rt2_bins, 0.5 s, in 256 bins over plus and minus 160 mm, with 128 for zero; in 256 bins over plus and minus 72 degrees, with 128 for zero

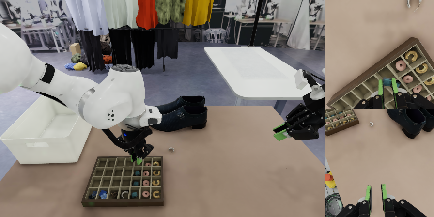R 310 -339 207, 22 53 -82, 92 -38 0, 22. L 344 99 54, -1 0 -100, -48 -87 0, 19. Camera -95 4 577, 82 0 -57, 0 -100 0

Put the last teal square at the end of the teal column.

0 128 128 128 128 128 128 192 128 128 121 128 128 130 255
